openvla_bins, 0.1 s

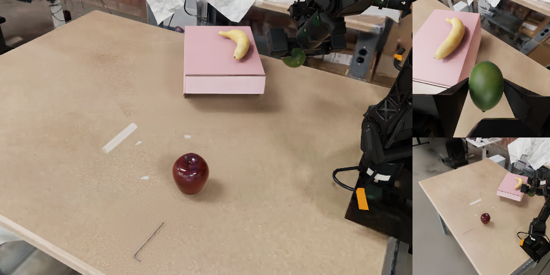R 219 -207 965, -18 21 96, 97 -10 20, 57. Camera 610, 3 -77 -64

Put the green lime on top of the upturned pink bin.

108 117 131 128 131 130 119
